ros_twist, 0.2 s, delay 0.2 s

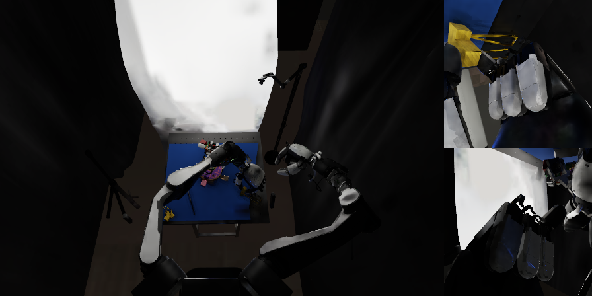R 397 -268 197, -16 97 -19, -99 -15 6, 27, tips 47 100 66, 49 47 72, 27 75 4, 40 74 -11, 54 71 -26. L 360 -130 36, -60 37 -71, -43 -90 -10, 17, tips 31 -96 70, 28 -55 72, 13 -73 13, 26 -76 -3, 41 -77 -14. Camera -139 -24 1206, 53 0 -85, 0 -100 0

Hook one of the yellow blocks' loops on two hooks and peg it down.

right_twist: {linear: {x: 0.000, y: 0.000, z: 0.000}, angular: {x: 0.00, y: 0.00, z: 0.00}}
right_gripper: {position: 0.031}
right_thumb: {thumb_x: 0.000, thumb_y: 0.000, thumb_z: 0.000}
right_index: {index_x: 0.000, index_y: 0.000, index_z: 0.000}
right_middle: {middle_x: 0.000, middle_y: 0.000, middle_z: 0.000}
right_ring: {ring_x: 0.000, ring_y: 0.000, ring_z: 0.000}
right_little: {little_x: 0.000, little_y: 0.000, little_z: 0.000}
left_twist: {linear: {x: -0.005, y: 0.000, z: 0.067}, angular: {x: 0.01, y: 0.00, z: 0.00}}
left_gripper: {position: 0.000}
left_thumb: {thumb_x: 0.000, thumb_y: 0.000, thumb_z: 0.000}
left_index: {index_x: 0.000, index_y: 0.000, index_z: 0.000}
left_middle: {middle_x: 0.000, middle_y: 0.000, middle_z: 0.000}
left_ring: {ring_x: 0.000, ring_y: 0.000, ring_z: 0.000}
left_little: {little_x: 0.000, little_y: 0.000, little_z: 0.000}
